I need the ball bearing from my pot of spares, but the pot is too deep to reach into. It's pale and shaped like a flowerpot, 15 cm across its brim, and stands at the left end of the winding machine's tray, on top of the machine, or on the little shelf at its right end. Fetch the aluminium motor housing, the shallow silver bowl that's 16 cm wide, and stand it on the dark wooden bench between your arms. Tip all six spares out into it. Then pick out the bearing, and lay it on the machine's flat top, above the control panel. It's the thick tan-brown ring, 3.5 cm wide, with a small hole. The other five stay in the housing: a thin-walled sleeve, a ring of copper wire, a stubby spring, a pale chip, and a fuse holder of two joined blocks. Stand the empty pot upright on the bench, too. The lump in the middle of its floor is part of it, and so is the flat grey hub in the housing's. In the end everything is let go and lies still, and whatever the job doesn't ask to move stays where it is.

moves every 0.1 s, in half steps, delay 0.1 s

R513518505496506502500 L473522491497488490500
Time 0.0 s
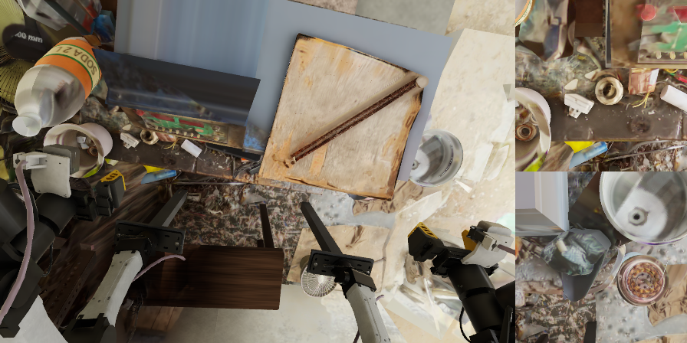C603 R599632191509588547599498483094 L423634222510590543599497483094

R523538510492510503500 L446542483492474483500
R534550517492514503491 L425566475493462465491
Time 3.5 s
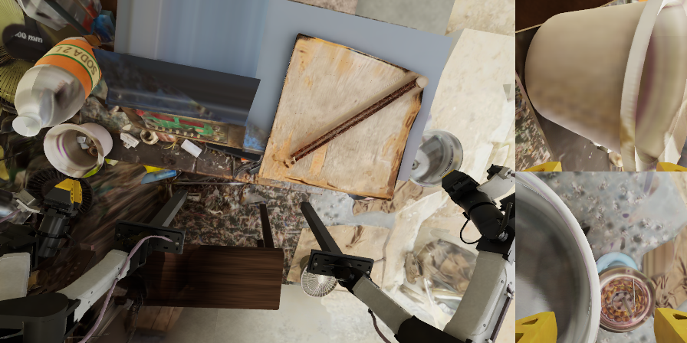C603 R641682206523592531582499443042 L379690202528539588523408533039

R501542532504488500492 L504496538496490480495
R494522521504490502500 L502494524496492482500
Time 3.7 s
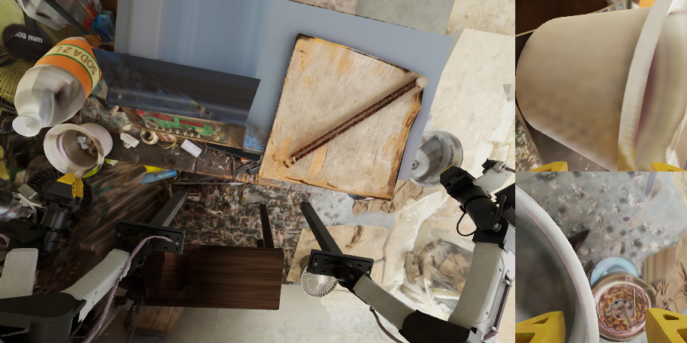C603 R643686208523592532583498444034 L380691206527538588521408533034

R485512511500490504500 L507488513496494484500
R482508506500490504500 L507488507499498490500
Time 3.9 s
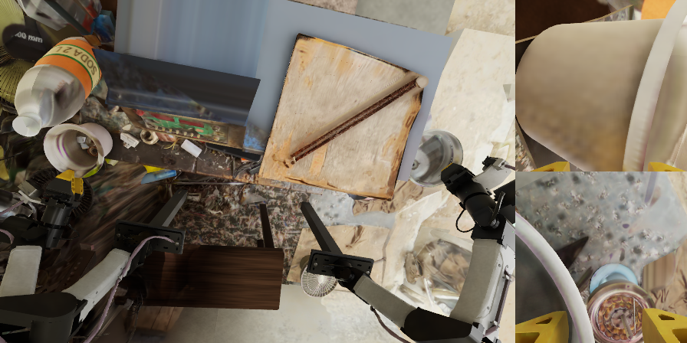C603 R644688209524591533583498444033 L380692207526538589516408535033

R483508508500490504500 L505486508
R482508506500490504500 L503486508
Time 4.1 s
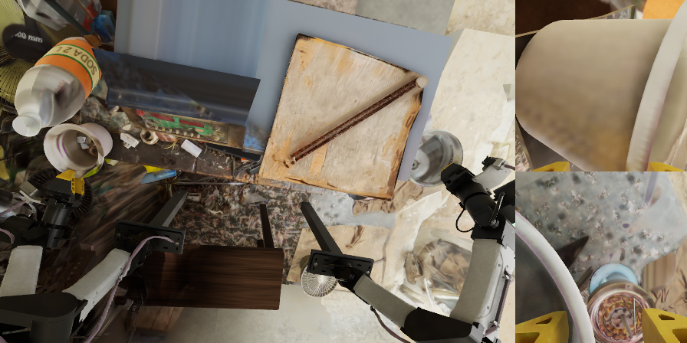C603 R644688209524591533583498444033 L380692207526538589513408536033

R482508506500492504500 L503486508
R486506505500492504500 L501488506
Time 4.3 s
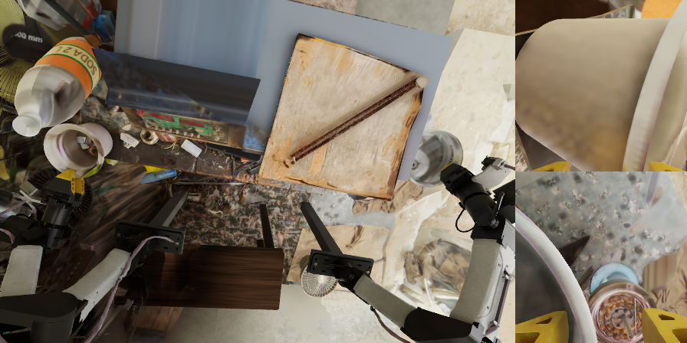C603 R643688209523592533583499445033 L380692207527538589513407536033

R490502505 L500490504
R494502503 L498496502
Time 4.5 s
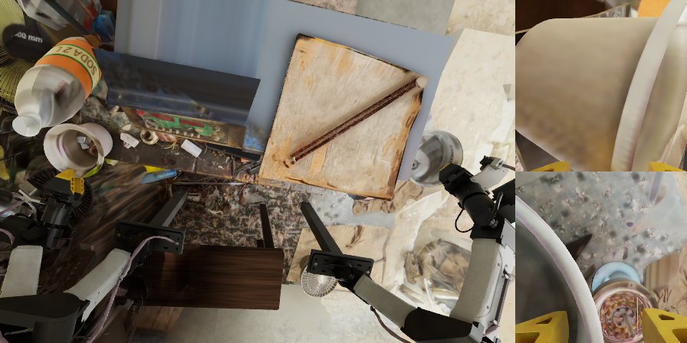C603 R643688210522592533584499446033 L380691208527538589513407535033

R496500502
hold
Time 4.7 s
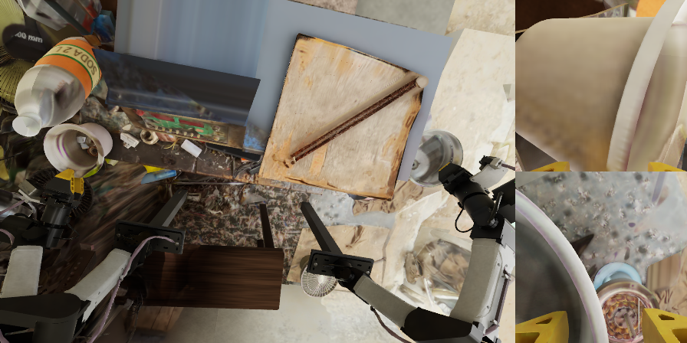C603 R642688210521592534585500447033 L380691208527537589513407535033

hold
hold
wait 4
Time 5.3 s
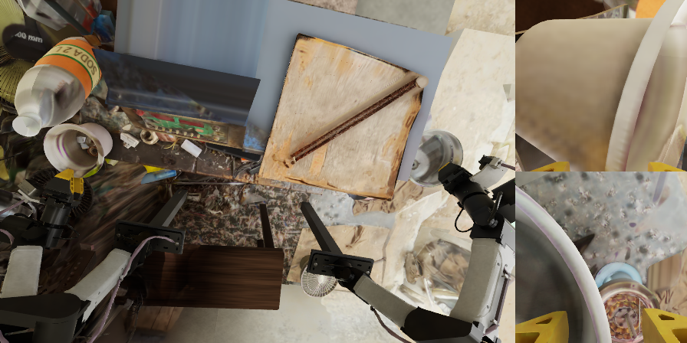C603 R642689210521592534585500447033 L380690208527537589514407535033

hold
hold
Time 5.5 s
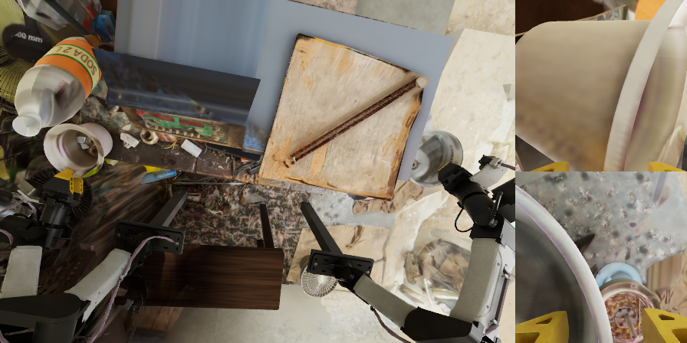C603 R642689210521592534585500447033 L380690208527537589514407535033

hold
R500500500500502500467 L500500500500500500467
R500500500500502500467 L500500500500500500467
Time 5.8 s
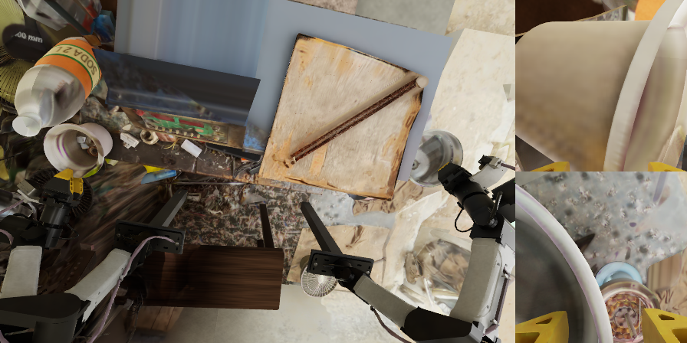C603 R642689210521592534585500447021 L380690208527537589514407535021

R502500500500502500490 L502500500500500500490
R502500496 L502502500498500500493
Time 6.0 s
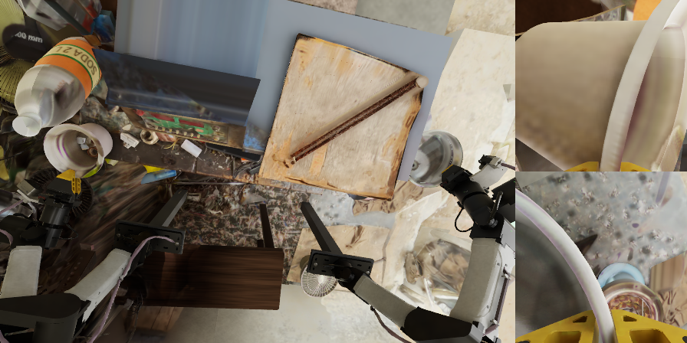C603 R642688210520592535585501447005 L380690208527537589514407534007

R502500496 L502502500498500500493
L502502500498500500493
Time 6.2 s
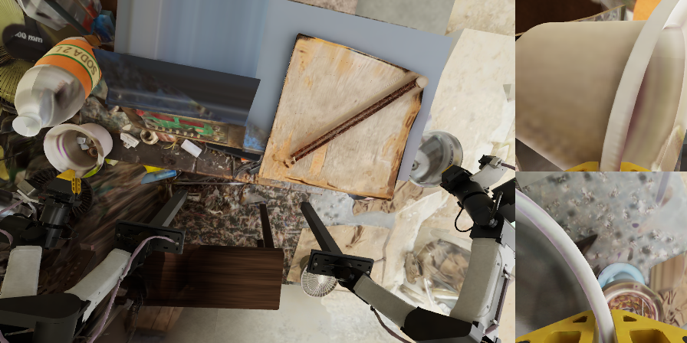C603 R642688210520592535585501447005 L380690208527537589514407534008

R507464489500502496496 L499470490500498504493
R510426483504504496496 L498438480501496510493
R506410457503506494496 L501412470502492516493
